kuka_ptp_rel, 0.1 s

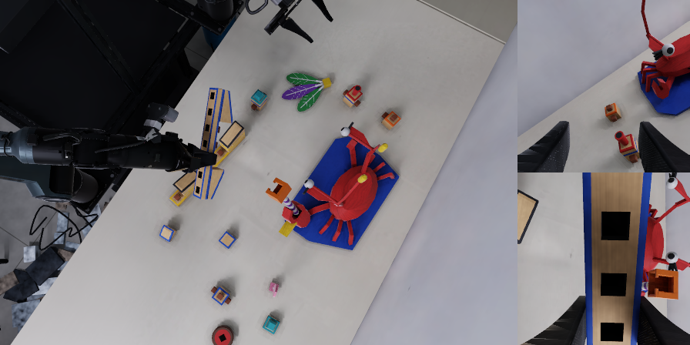R joints 38 66 -42 14 23 -79, 257 -96 236, 57 50 -65, 73 4 68, 31. L joints -9 47 -26 -7 1 38, 300 264 261, 94 -11 -32, -27 -83 -49, 52. Camera 453 -195 964, -12 18 -98, 84 55 0

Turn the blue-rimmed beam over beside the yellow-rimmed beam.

R: PTP_REL {A1 -0.88, A2 1.36, A3 0.92, A4 -1.69, A5 -5.15, A6 -0.72}
R: GRIP(0.0)
L: PTP_REL {A1 -0.55, A2 1.06, A3 0.65, A4 3.29, A5 -3.53, A6 0.00}
L: GRIP(51.4)
